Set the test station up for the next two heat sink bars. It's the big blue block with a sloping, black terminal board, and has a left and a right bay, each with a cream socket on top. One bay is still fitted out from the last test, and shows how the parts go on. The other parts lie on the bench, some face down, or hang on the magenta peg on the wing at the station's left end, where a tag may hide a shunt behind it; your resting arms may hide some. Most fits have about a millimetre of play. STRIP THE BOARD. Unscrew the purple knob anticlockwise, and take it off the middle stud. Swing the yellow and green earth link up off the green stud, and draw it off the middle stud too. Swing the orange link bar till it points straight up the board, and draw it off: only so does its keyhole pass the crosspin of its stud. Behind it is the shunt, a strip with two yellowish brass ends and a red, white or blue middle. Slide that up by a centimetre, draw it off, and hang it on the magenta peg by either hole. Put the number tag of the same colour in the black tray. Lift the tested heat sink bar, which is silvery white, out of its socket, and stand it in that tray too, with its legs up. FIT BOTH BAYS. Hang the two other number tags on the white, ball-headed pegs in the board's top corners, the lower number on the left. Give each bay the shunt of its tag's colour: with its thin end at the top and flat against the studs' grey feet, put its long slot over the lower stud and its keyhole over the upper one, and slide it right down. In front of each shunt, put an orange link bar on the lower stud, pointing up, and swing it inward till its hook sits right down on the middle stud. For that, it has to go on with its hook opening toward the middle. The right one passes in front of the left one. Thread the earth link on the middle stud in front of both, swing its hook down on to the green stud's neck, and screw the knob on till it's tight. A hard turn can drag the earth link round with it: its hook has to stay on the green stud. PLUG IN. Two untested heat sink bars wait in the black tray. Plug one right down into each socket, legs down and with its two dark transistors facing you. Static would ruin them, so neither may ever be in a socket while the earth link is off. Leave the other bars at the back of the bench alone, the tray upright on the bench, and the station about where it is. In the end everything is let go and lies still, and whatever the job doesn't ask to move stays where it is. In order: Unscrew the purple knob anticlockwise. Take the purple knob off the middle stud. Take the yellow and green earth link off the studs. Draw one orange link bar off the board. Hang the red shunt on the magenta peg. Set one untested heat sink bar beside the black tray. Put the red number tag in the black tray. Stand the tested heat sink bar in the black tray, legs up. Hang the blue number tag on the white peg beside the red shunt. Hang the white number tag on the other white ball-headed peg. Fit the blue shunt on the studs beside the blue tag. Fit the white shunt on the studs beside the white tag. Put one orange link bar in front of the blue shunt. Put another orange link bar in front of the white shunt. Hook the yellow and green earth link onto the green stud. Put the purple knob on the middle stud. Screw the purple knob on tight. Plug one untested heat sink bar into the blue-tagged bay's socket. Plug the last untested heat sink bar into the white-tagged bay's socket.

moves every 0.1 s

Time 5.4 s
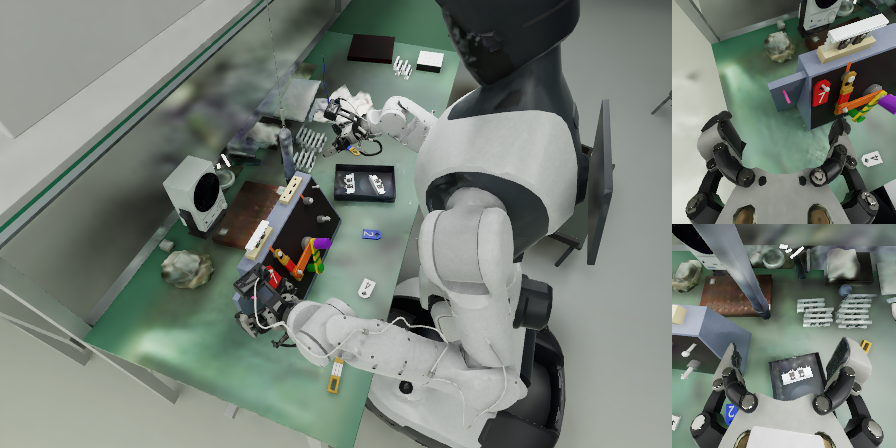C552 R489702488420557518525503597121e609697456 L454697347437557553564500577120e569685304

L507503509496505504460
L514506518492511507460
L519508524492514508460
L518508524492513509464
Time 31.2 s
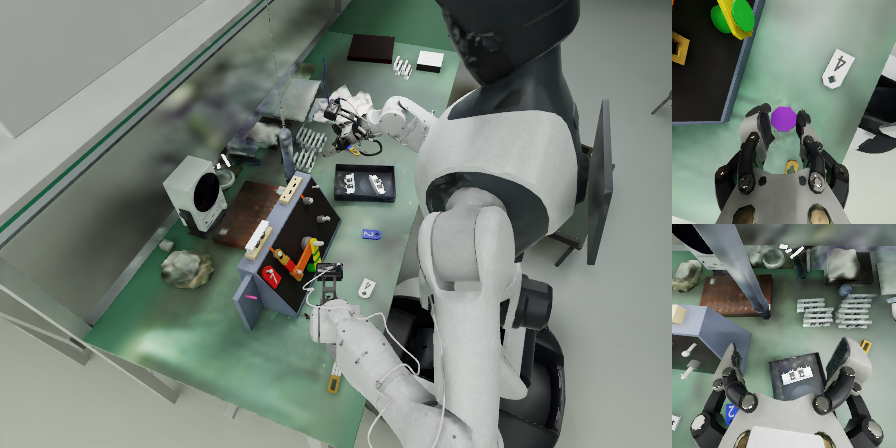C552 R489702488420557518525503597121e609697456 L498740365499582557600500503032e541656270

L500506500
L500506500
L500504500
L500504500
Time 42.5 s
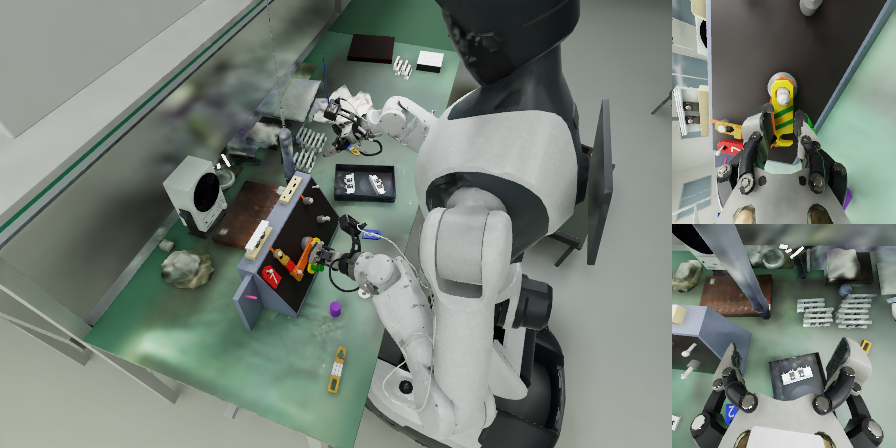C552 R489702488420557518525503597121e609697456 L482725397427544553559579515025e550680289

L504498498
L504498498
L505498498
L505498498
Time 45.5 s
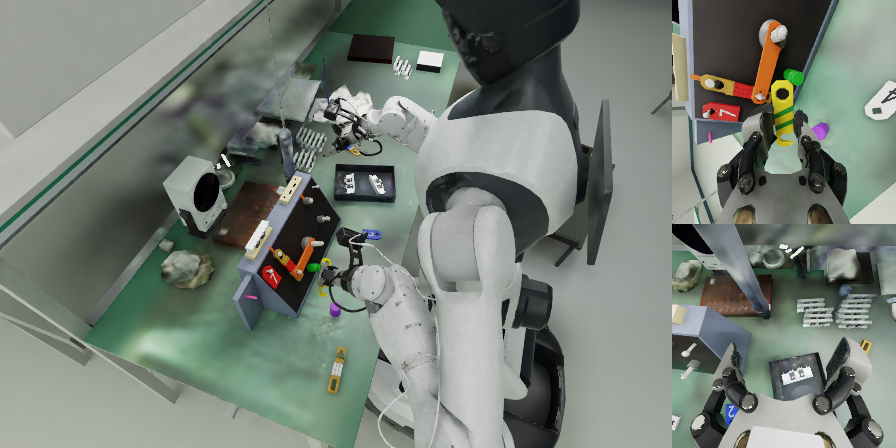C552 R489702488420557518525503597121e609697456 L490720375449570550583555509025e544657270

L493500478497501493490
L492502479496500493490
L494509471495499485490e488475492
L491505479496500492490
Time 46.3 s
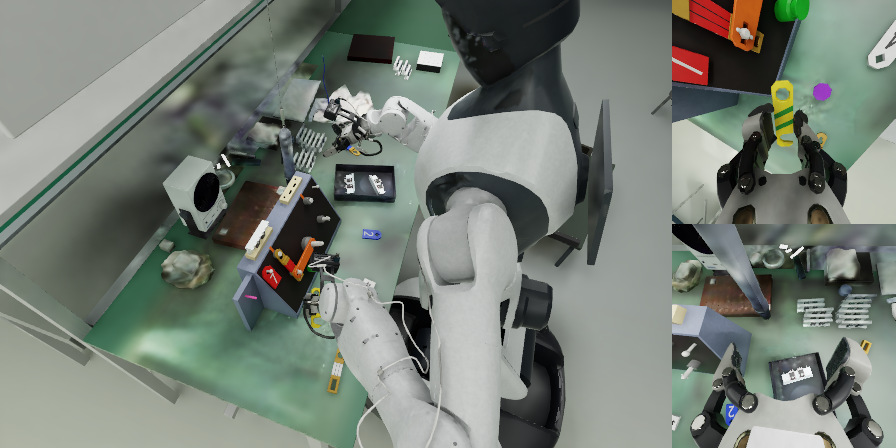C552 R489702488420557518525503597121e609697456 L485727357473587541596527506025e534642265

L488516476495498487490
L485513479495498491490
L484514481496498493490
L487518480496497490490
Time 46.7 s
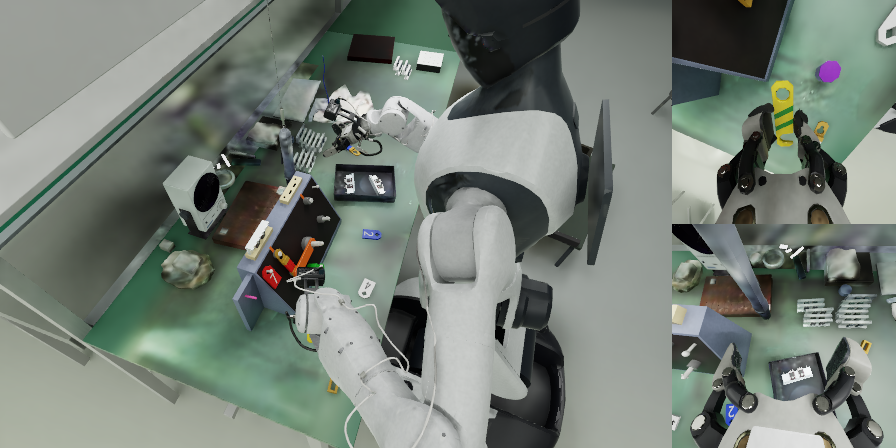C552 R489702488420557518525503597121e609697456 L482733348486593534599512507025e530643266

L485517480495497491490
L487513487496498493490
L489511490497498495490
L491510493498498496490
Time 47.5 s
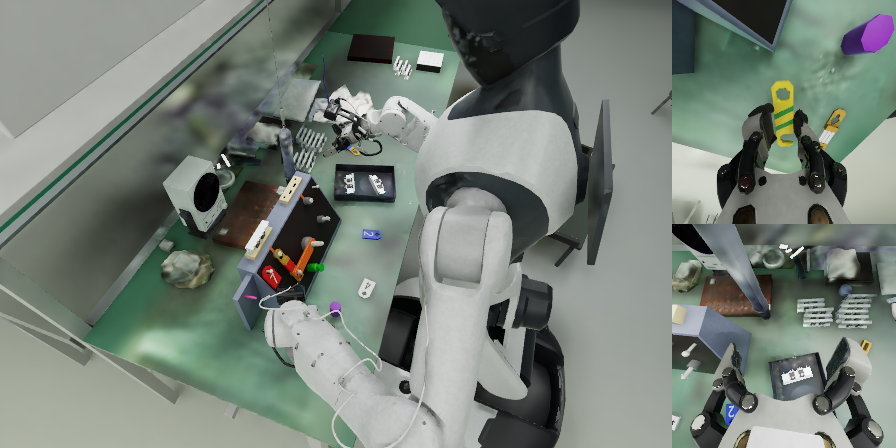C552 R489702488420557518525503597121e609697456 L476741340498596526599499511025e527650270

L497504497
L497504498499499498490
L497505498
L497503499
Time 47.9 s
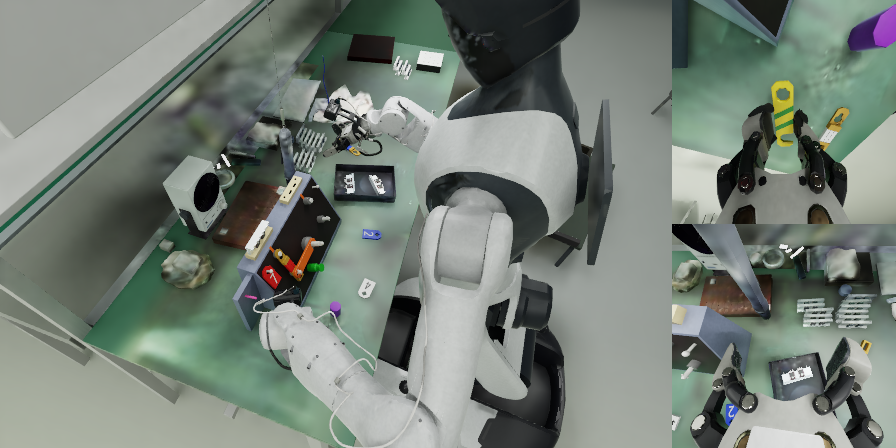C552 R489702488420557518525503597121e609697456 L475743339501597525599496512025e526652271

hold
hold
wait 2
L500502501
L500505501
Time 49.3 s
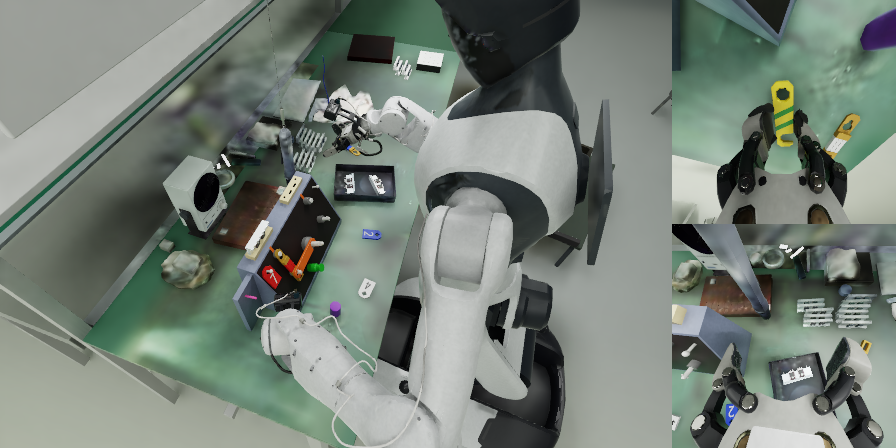C552 R489702488420557518525503597121e609697456 L474748339499596527599498511025e527655272

L501504500
L500505500
L501506500
L500505500
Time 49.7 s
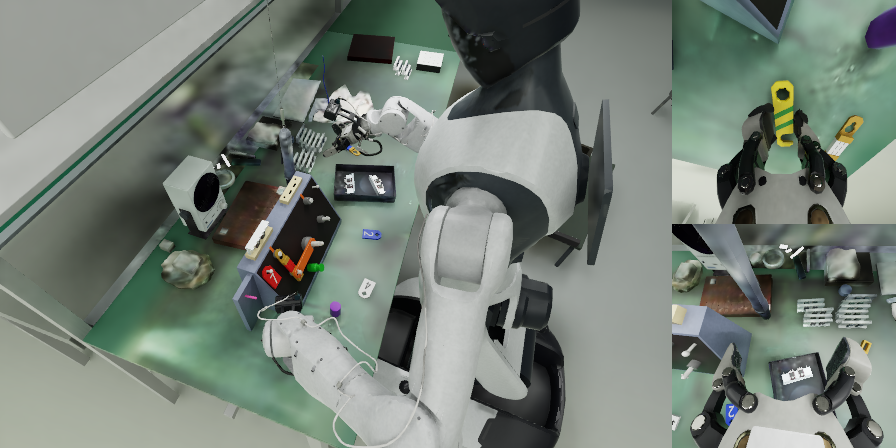C552 R489702488420557518525503597121e609697456 L474750339499596527599498511025e528656273

L500504501
L500503501
L500502501
L500502500
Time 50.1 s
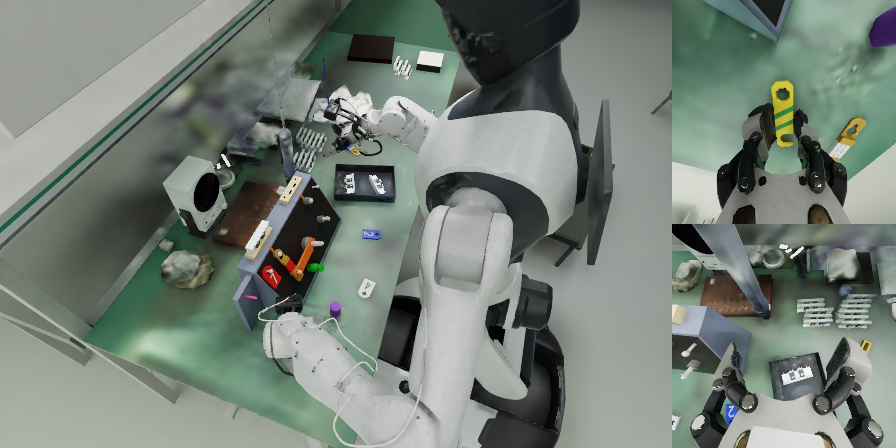C552 R489702488420557518525503597121e609697456 L474751339499596527599498511025e528657273

L500502501
L500502500e496497500
L500500500
L500500500
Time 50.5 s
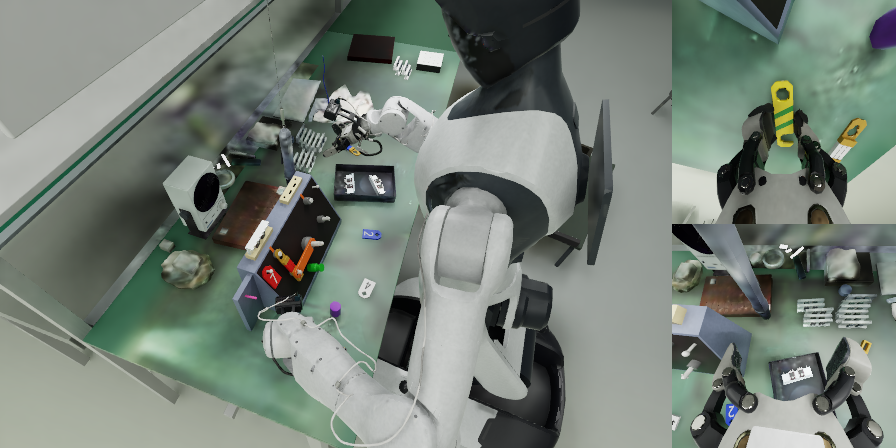C552 R489702488420557518525503597121e609697456 L474751339499596528599498511025e527656273

hold
hold
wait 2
L500500500500500500514
L500500500500500500513
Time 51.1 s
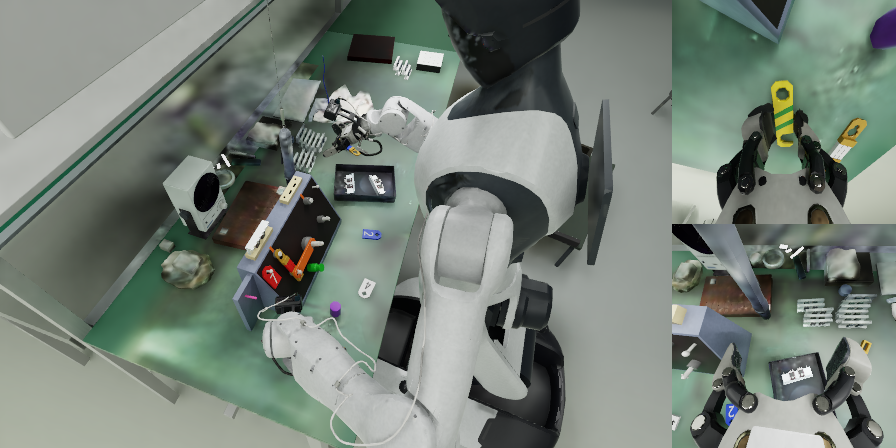C552 R489702488420557518525503597121e609697456 L474751339499596528599498511031e527656273

L500500500500500500510
hold
hold
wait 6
L500495500
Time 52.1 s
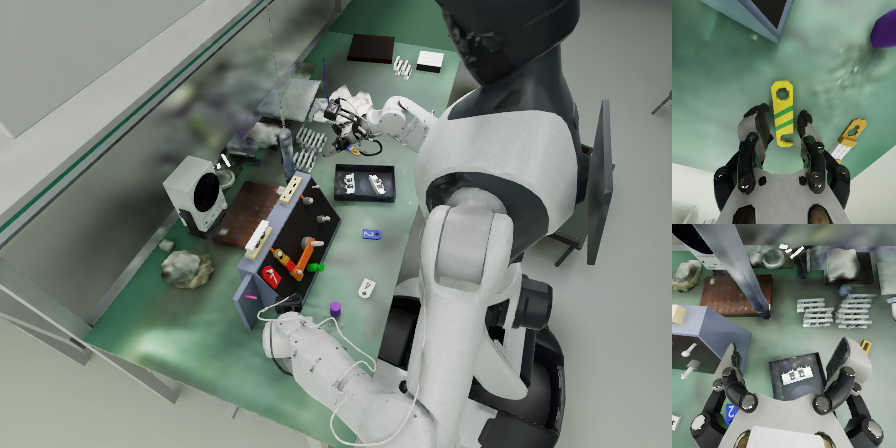C552 R489702488420557518525503597121e609697456 L474751339499596528599498511037e527656273

L500490500
L499485499
L500483499
L500471497502501509507
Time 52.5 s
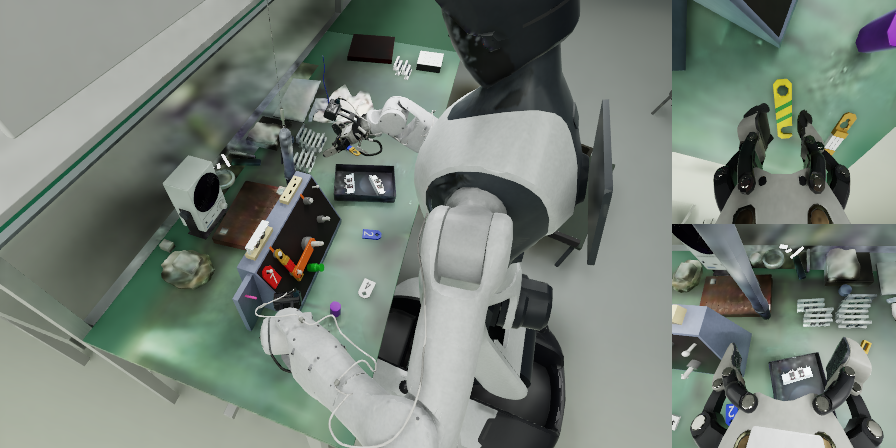C552 R489702488420557518525503597121e609697456 L473744339496596529599501512038e527650270

L501460495504503516507
L509458499503505517500
L514461505501506517500
L516467520501506519500e540504490
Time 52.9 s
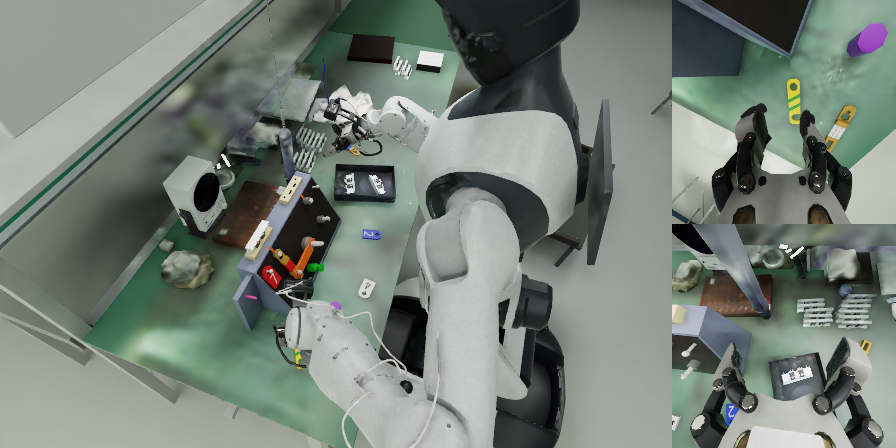C552 R489702488420557518525503597121e609697456 L474728340473590533596527507043e530633264

L514473530502504518500e525508496
L512482536501505516500
L512488537500505515500
L510492530500504510500
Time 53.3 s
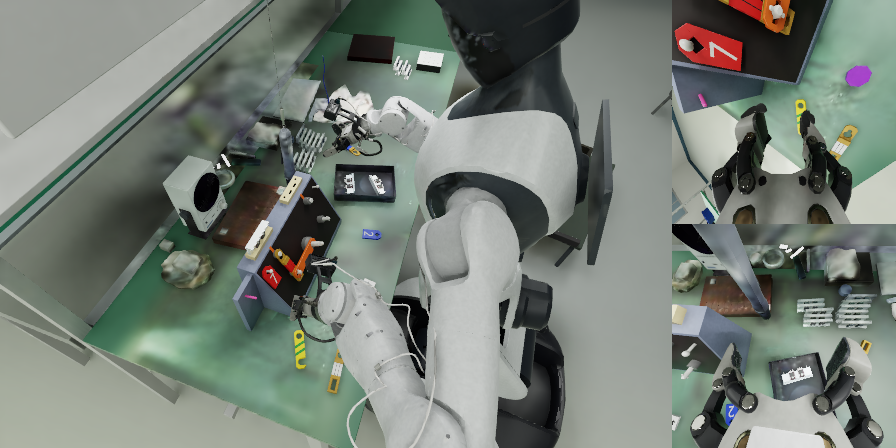C552 R489702488420557518525503597121e609697456 L477721353454581535587549502043e531636264

L509495530500505510500
L506494535499505514500
L508495534500504510500
L508496535501504510500
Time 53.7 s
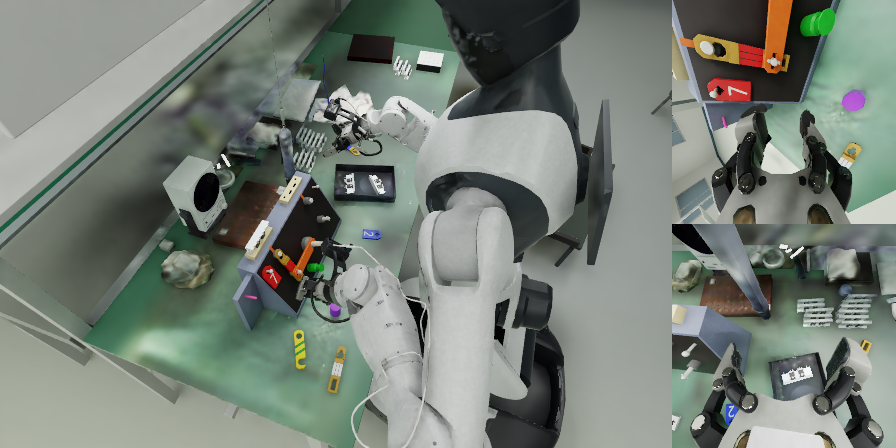C552 R489702488420557518525503597121e609697456 L479719365442573537577564495043e534651268

L506498536499504513500
L508501532499503509500
L507501531499503510500
L505501530499504512500
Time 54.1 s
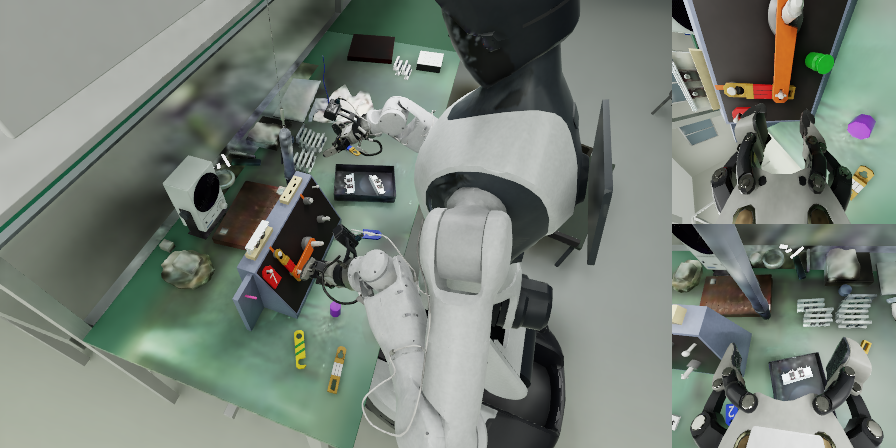C552 R489702488420557518525503597121e609697456 L481718378432562538564576490043e539666277

L507504528499504509500
L504503517499502505500
L503502514499502504500
L501501514498502506500
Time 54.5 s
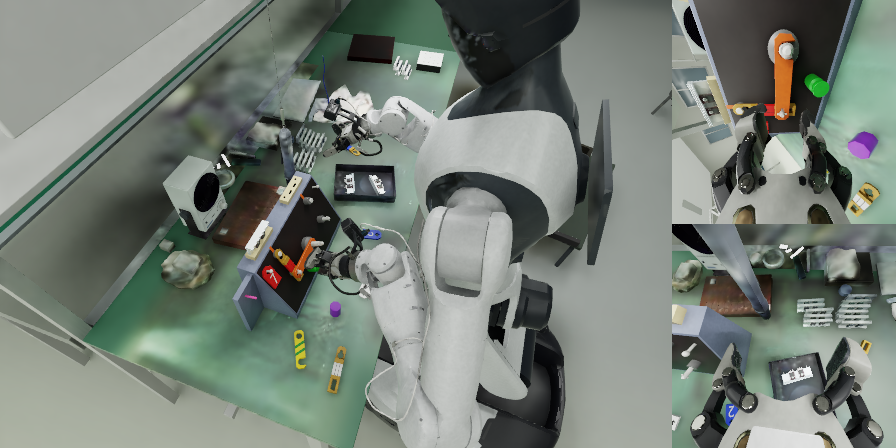C552 R489702488420557518525503597121e609697456 L482719385427556540556582486043e540673283

L502503513499502505500
L502502511499501504500
L502501509499501503500
L502501508500501503500
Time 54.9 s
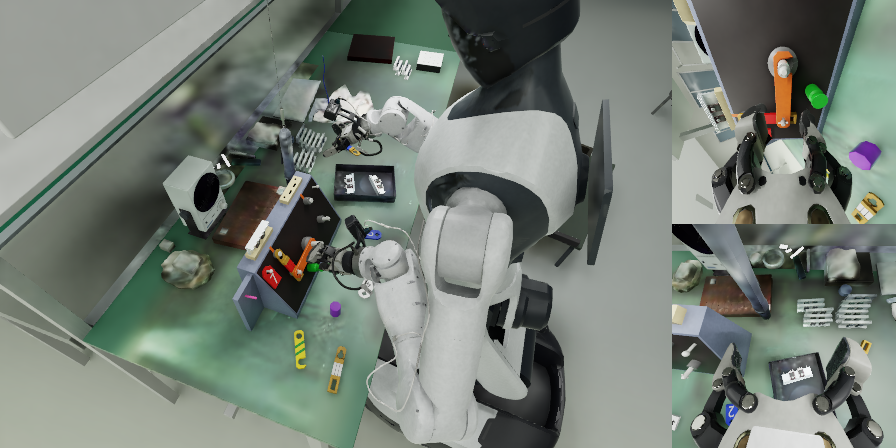C552 R489702488420557518525503597121e609697456 L483720389425552540551585484043e541676286

L501501506500501503500
L501501506499501502500
L500500506499501502500
L500500506500501502500
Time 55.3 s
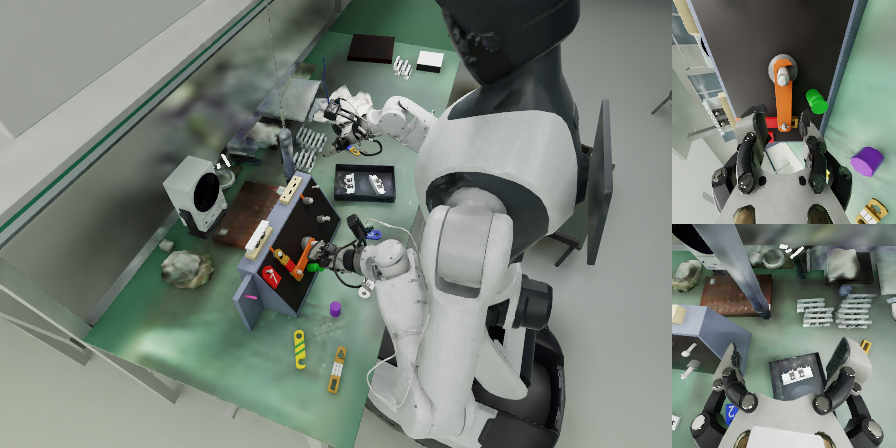C552 R489702488420557518525503597121e609697456 L483720391424550541548586483043e541678288

L501501503
hold
hold
hold
L495502502
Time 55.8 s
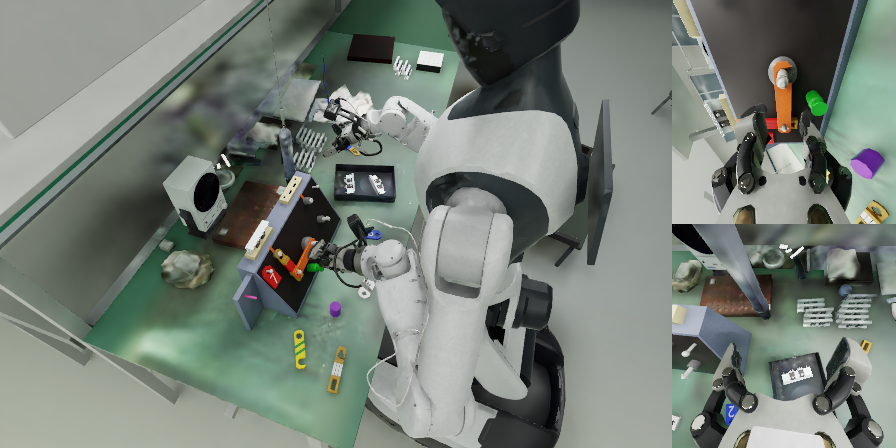C552 R489702488420557518525503597121e609697456 L483720392424550541547587483043e541678288

L491504504
L488505504499499501500
L489505503
L492503502
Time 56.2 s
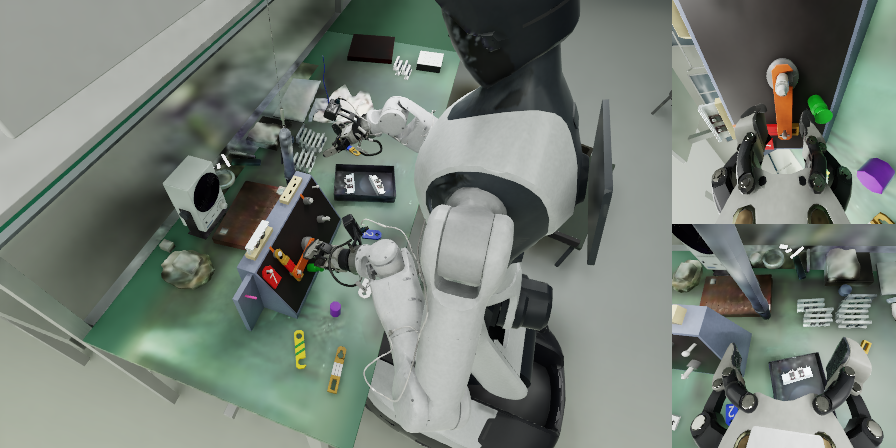C552 R489702488420557518525503597121e609697456 L479722393423549541547587483043e540680291

L493502501
L494503502
L494503502
L494502502
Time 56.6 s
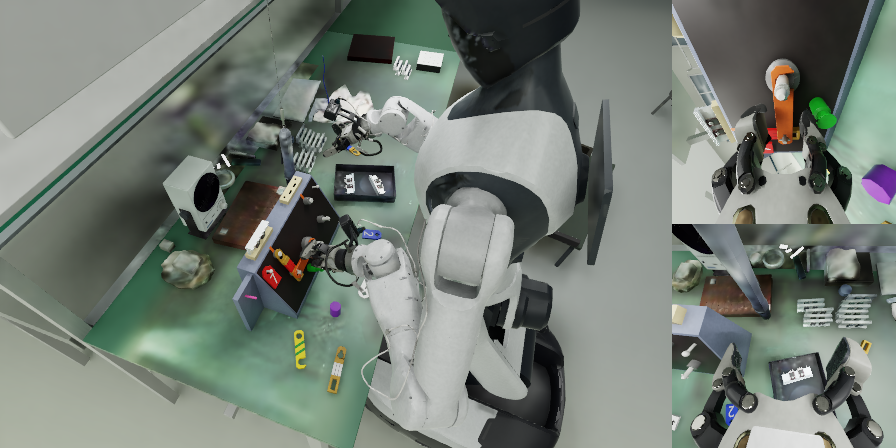C552 R489702488420557518525503597121e609697456 L477724394423549541547587483043e539680292

L494502501
L494503501
L496502501
L498500500499500500460
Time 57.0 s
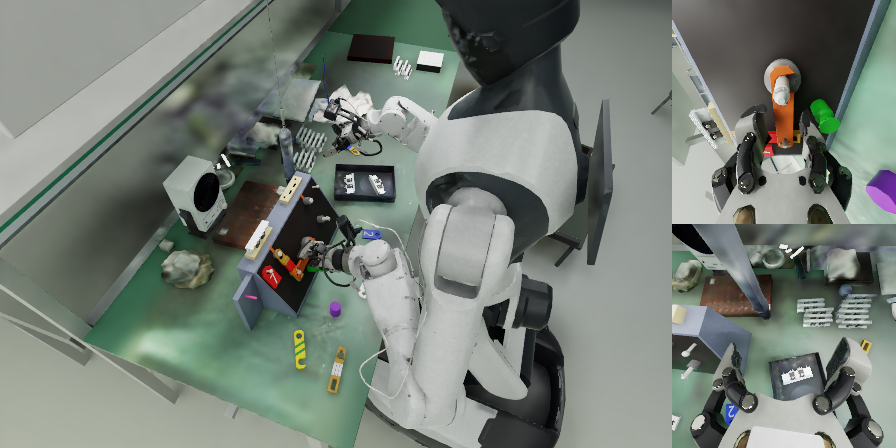C552 R489702488420557518525503597121e609697456 L476725395423550540547587482036e538681292

L499499500500500500460
L499499500500500500471
L499499500500500500476
L499499500500500500476
L499499500500500500476
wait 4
L501499500503500500490
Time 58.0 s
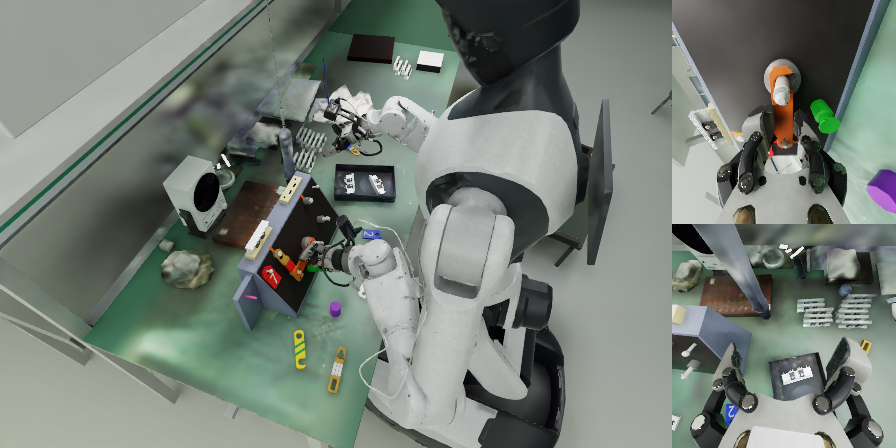C552 R489702488420557518525503597121e609697456 L476724395423550541547587483025e538681292

L502497501505501500490
L501496501508498499490
L499495501510495497490
L498494501512493496490
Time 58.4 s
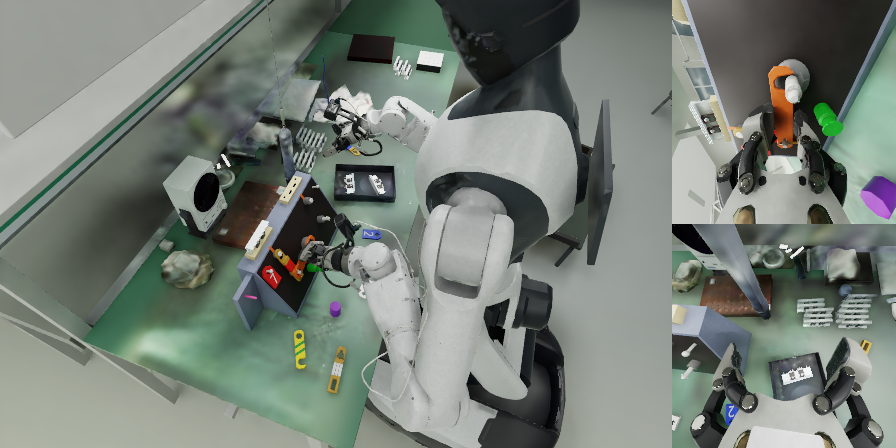C552 R489702488420557518525503597121e609697456 L475723395423547543550587495025e540680291

L497493501514492495490
L497493500515492494490
L497492500515492495490
L497493500514491495490
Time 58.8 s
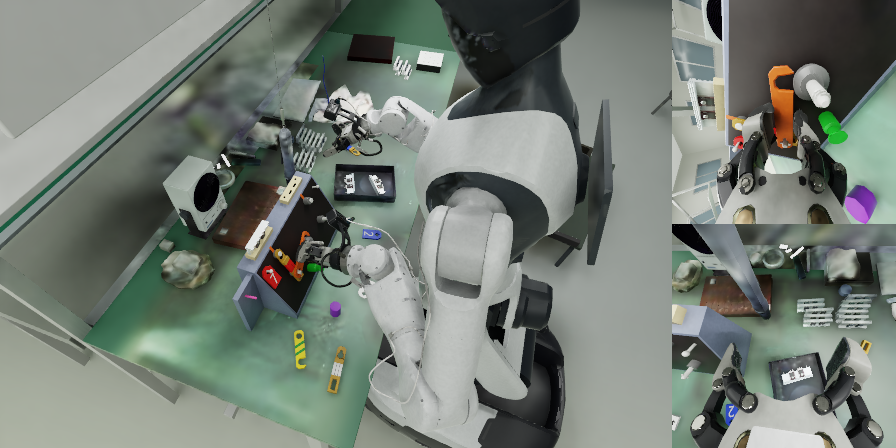C552 R489702488420557518525503597121e609697456 L473720394421543542555581520025e544681292

L497493499514491495490
L497492499515492495490
L496492498515492495490
L496493497515491495490
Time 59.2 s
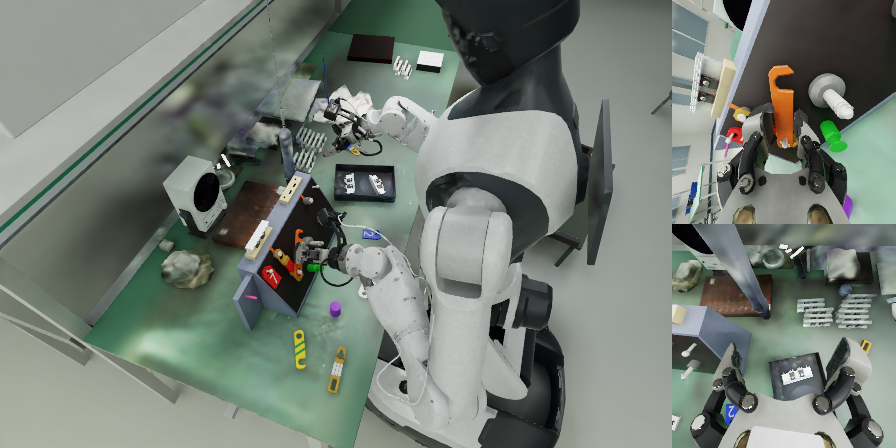C552 R489702488420557518525503597121e609697456 L471717393418541541557570543025e548682293

L496493497515491495490
L496493497515491495490
L496493496515491495490
L497494496515492495490
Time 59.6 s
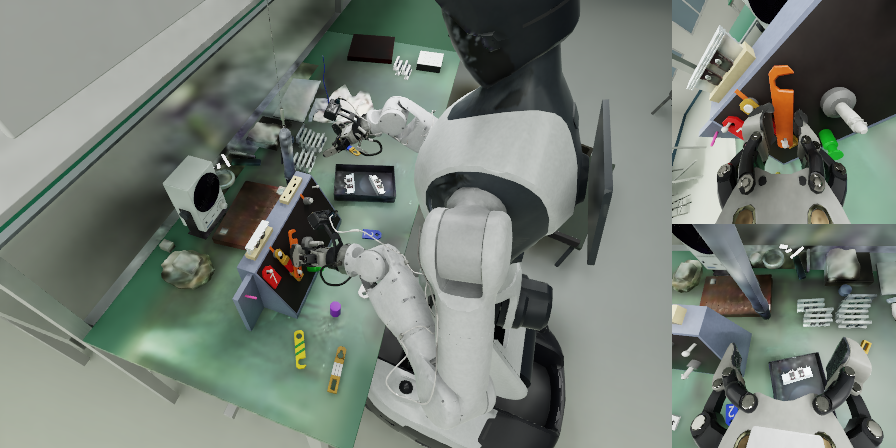C552 R489702488420557518525503597121e609697456 L469715391416539538555554564025e553683295

L497494496515492495490
L496494495515491495490
L496494495515491495490
L497495495515491496490
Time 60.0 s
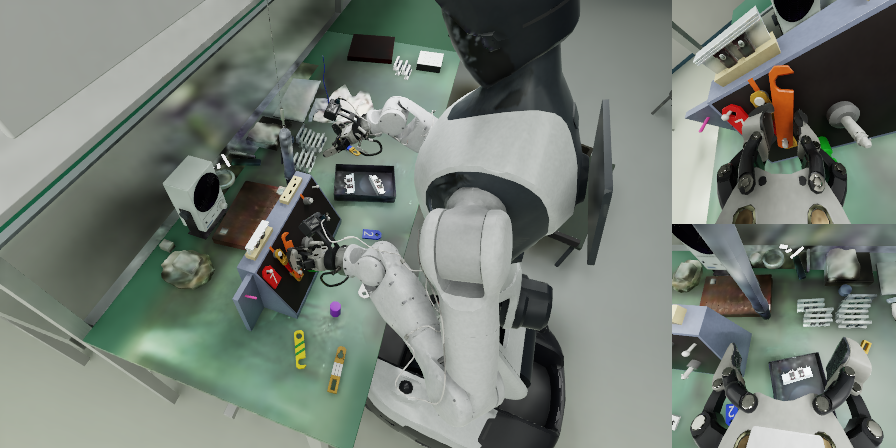C552 R489702488420557518525503597121e609697456 L467714389414537535548535580025e558683296

L497495494515491496490
L499496497509496498490
L499496498508496498490
L498496497510495497490
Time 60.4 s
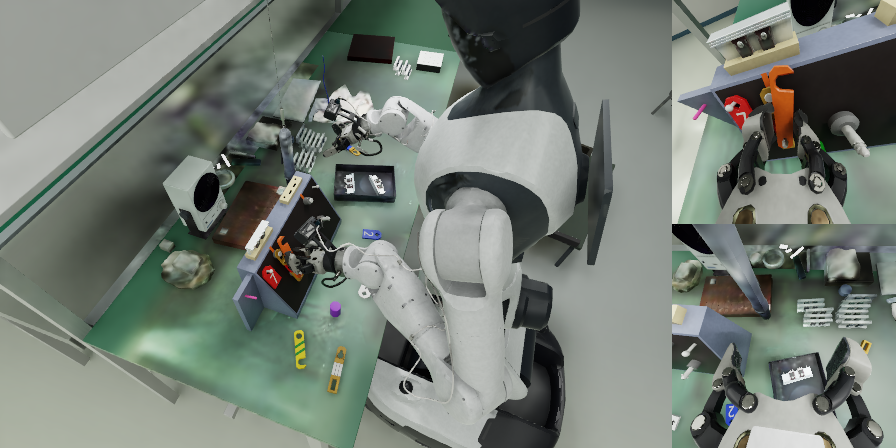C552 R489702488420557518525503597121e609697456 L466713387413537533542520588025e562684298

L498496497509495497490
L499497496509495497490
L499497496510494497490
L499497496510494498490
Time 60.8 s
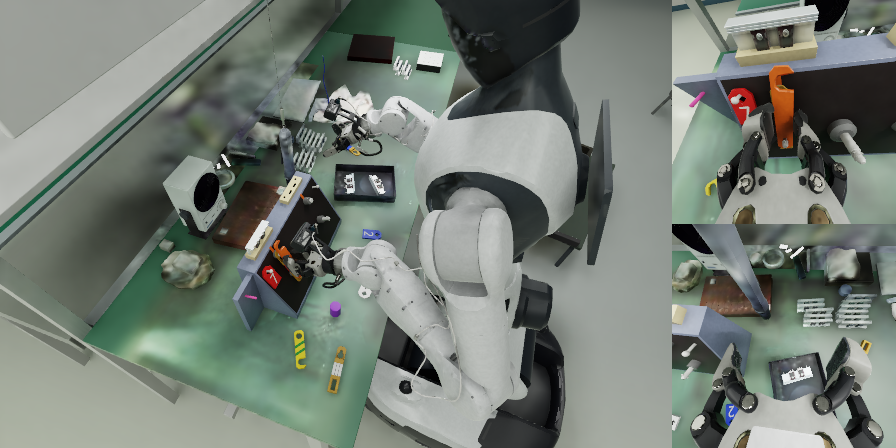C552 R489702488420557518525503597121e609697456 L465713385412537531535506593025e565684299

L499497498506497499490
L500497500
L500497501
L500497501
L500497501
L500497501
L500497501
L500497501
L500498501
L499499500500500499490
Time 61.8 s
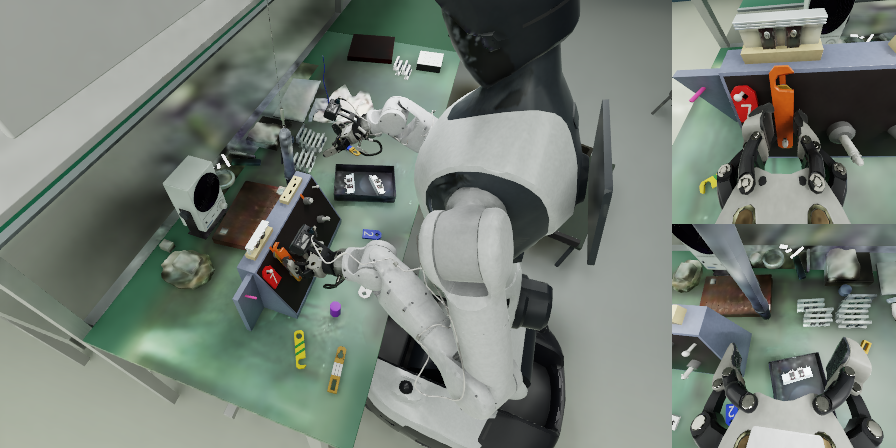C552 R489702488420557518525503597121e609697456 L465713384412537531534502594025e566684300

hold
L499500500
L500500499
L501499499
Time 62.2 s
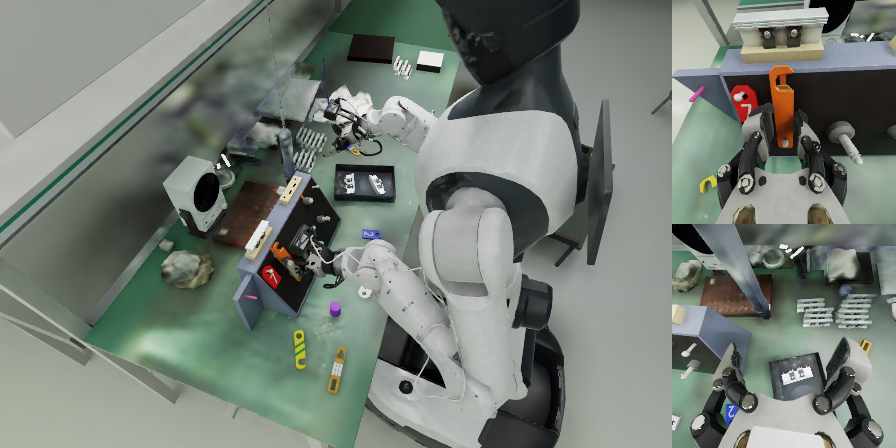C552 R489702488420557518525503597121e609697456 L465712384413538531534502594025e567684300

L503498499
L504497498
L504497498
L505497498
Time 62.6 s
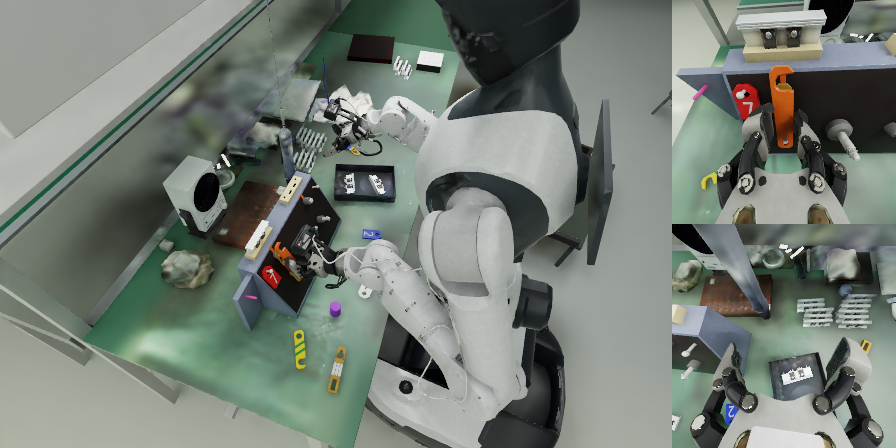C552 R489702488420557518525503597121e609697456 L467712384413538531534502594025e568683299

L503497498
L503497498
L504498498
L505498498
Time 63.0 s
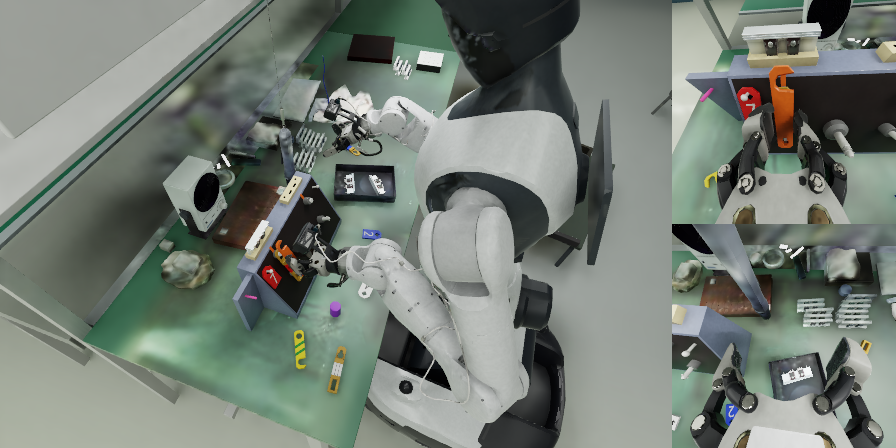C552 R489702488420557518525503597121e609697456 L468708383412536531534501594025e568682298

L504504498
L503508498
L503508498
L503508498
L502508498
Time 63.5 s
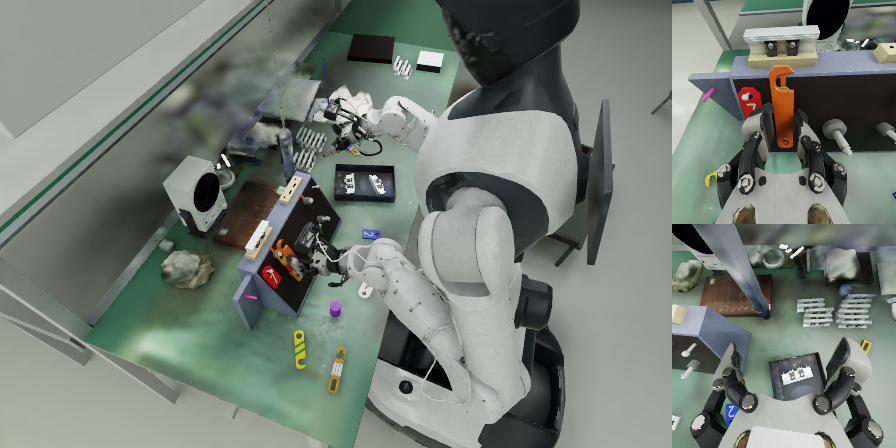C552 R489702488420557518525503597121e609697456 L468708383412536531534502594025e569682298

L502506499
L501504499
L501502500
hold
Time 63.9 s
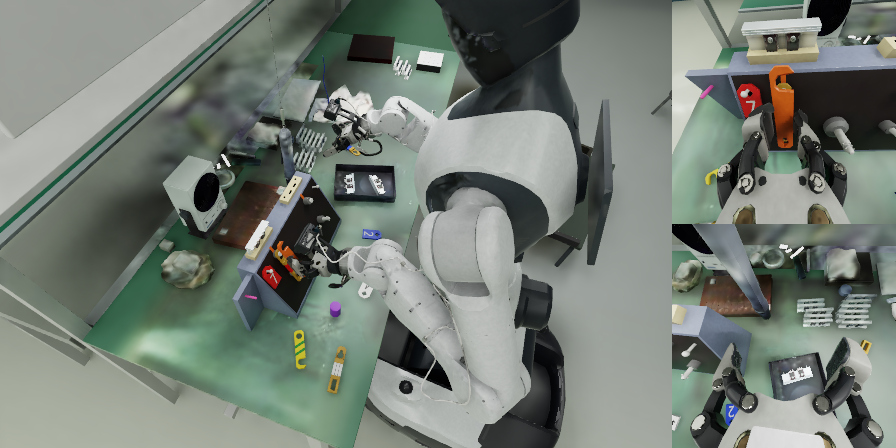C552 R489702488420557518525503597121e609697456 L469710383412537531534502594025e568682297

hold
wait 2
L487483490500500499490
L475467480
L466453476499500501490
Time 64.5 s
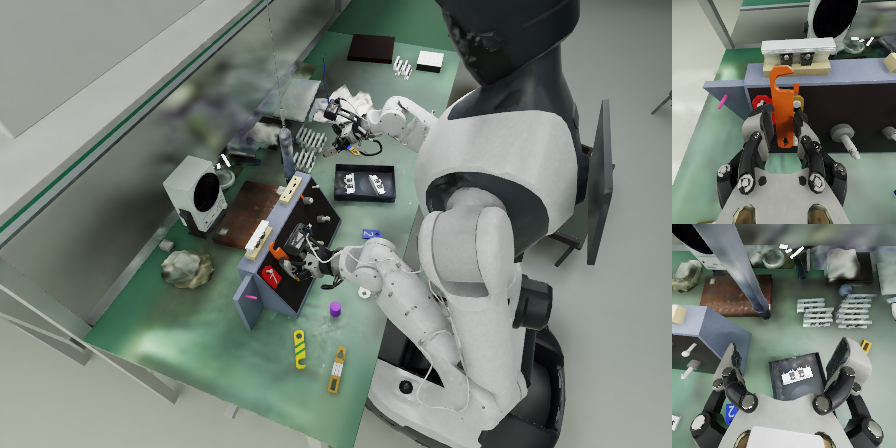C552 R489702488420557518525503597121e609697456 L465705379413540531534501594025e566681295

L466454476
L465452475499499502490
L466454474498498501490
L466455474498499500490
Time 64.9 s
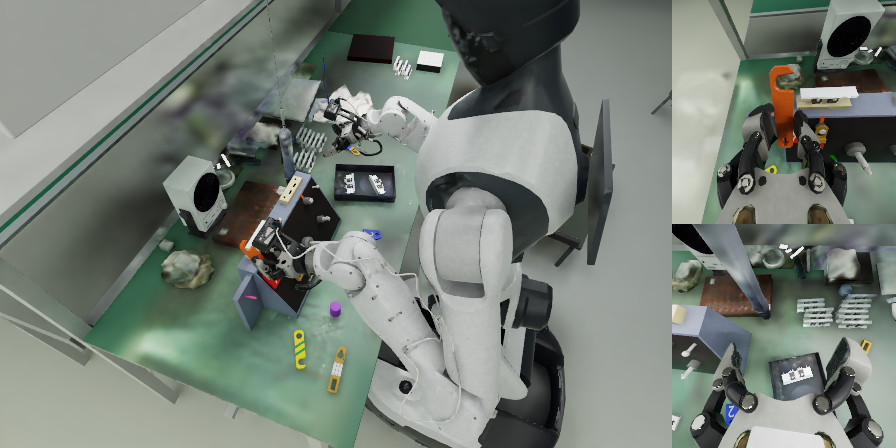C552 R489702488420557518525503597121e609697456 L452689369414543529533503594025e555681292

L465455473498499500490
L463455471497498500490e463500502
L463456470496498500490e459497502
L462460468495498498490
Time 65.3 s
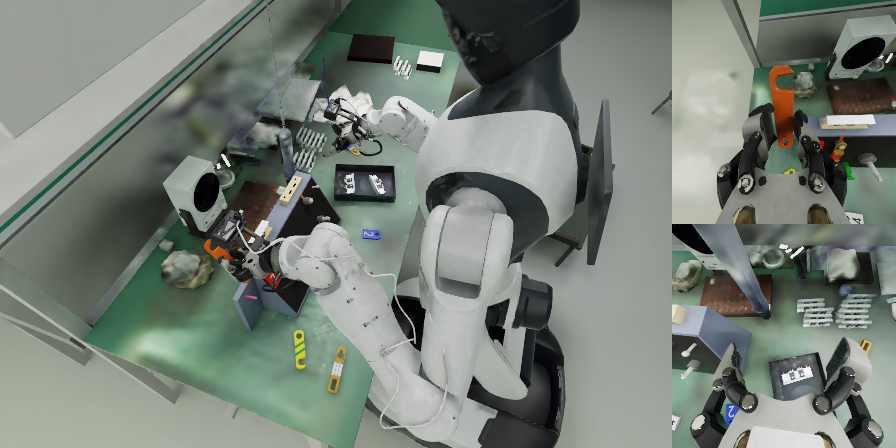C552 R489702488420557518525503597121e609697456 L437672357417549526533507594025e538679291

L462463466494497497490
L466472467493497495490
L471481470493497494490e462469483
L475486473493497494490e469464480
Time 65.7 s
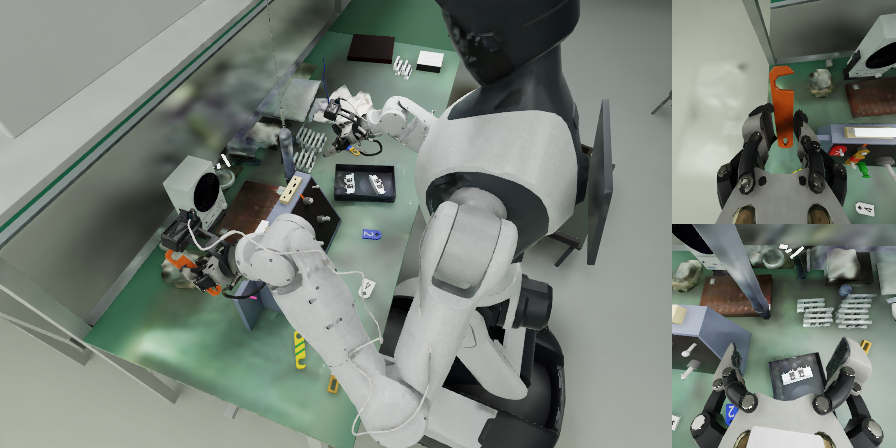C552 R489702488420557518525503597121e609697456 L426664346420557519531512594025e523672287

L480500473491498490490
L483513473490498487490
L490524479491498487490e486470486
L497530486493499488490e491472485
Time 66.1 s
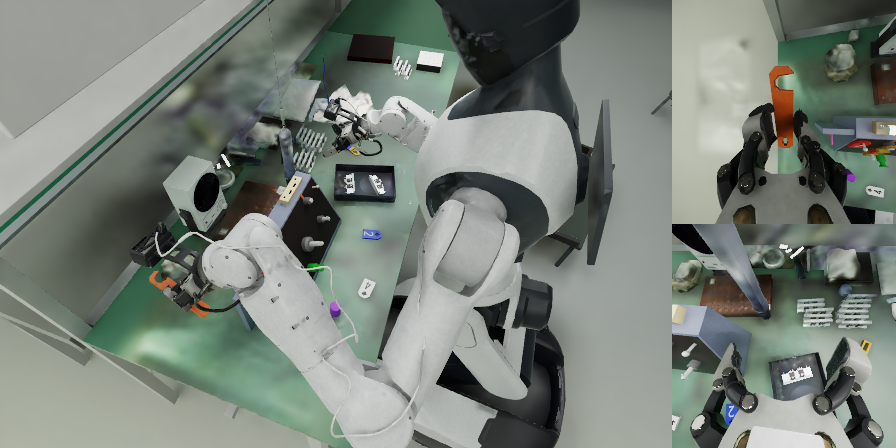C552 R489702488420557518525503597121e609697456 L420669336431572509531518593025e514660282

L500529488494500489490
L503530492496500490490
L505532495496501491490e498488494
L507535496496501490490e497485493
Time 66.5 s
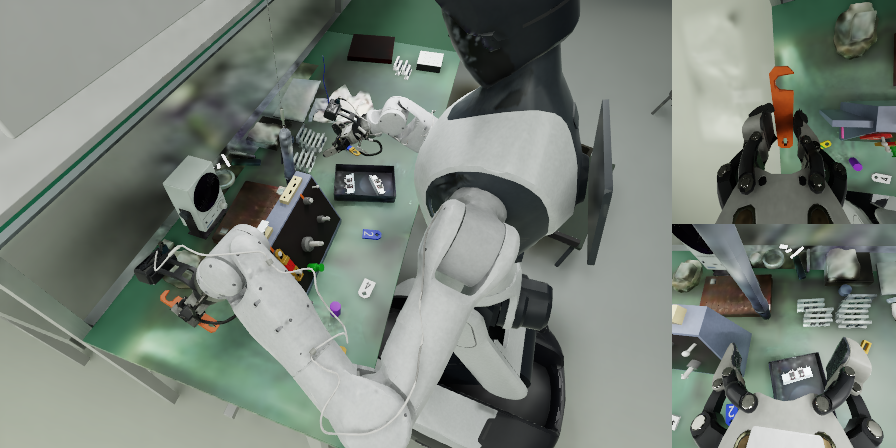C552 R489702488420557518525503597121e609697456 L422684333444583504535520591025e512654279

L504521495497500494490
L505521498499501494490
L507528499499502493490e498492497
L510536499498502491490e497491497
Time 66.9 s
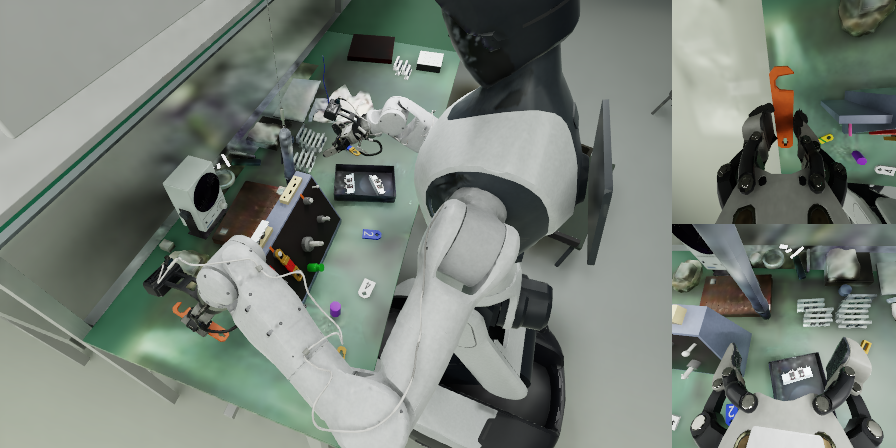C552 R489702488420557518525503597121e609697456 L425695332453588503539518590025e512652278

L506522497498501495490
L505521500499501495490
L508528501499502493490e497497501
L511536502500503491490e497498501
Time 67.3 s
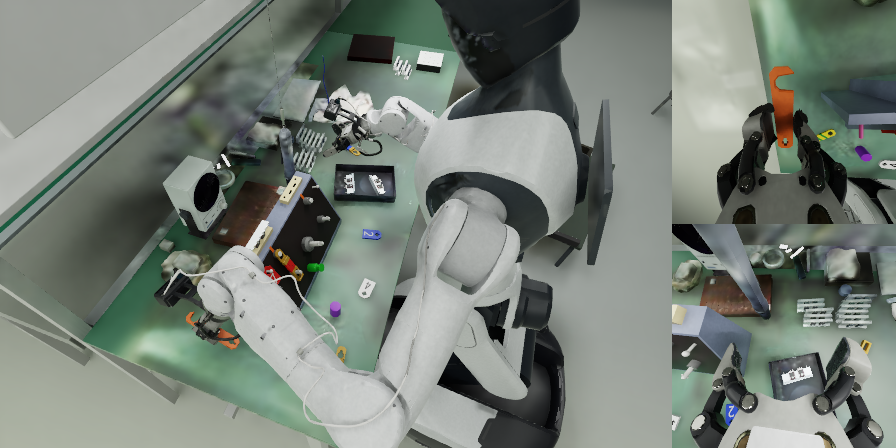C552 R489702488420557518525503597121e609697456 L428705332461592502542516589025e511651278

L506520499499502495490
L506520500500502496490
L509528503501503494490
L513537502500503492490
